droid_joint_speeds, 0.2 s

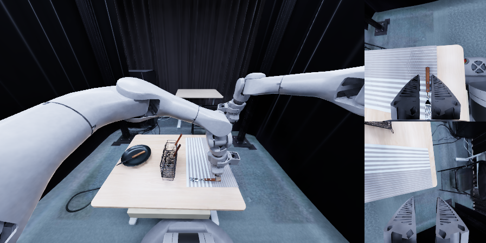R joints 60 -51 -113 -93 23 -46 55, 665 -286 218, 36 -2 -93, 92 -15 36, 73. L joints -48 -3 110 -92 -98 60 11, 400 -171 59, 18 -18 -97, -98 2 -19, 38. Base. Camera 37 25 626, 87 0 -50, 0 -100 0

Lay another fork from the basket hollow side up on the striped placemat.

[0.00, 0.00, 0.00, 0.00, 0.00, 0.00, 0.00, 0.38, -0.06, -0.03, 0.04, 0.00, -0.04, -0.06, 0.00, 0.67, 0.000, 0.000, 0.00]
